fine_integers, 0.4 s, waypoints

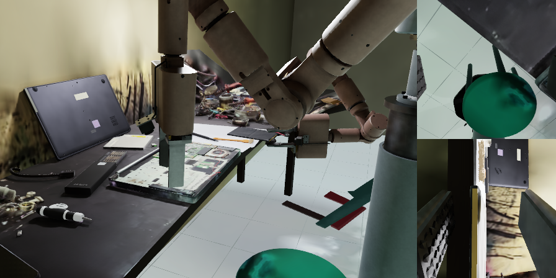R 401 -181 12, 91 42 -3, 3 1 100, 41. L 438 413 121, 5 0 -100, 65 -76 3, 82. Camera 141 915 364, 39 -87 -31, -91 -41 0
40135,-18113,1236,9940,15393,15042,4149,43833,41265,12100,29262,10892,776,8200

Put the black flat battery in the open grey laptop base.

40949,-18238,1206,9977,15387,14969,4023,43846,41268,12101,29261,10891,783,8104
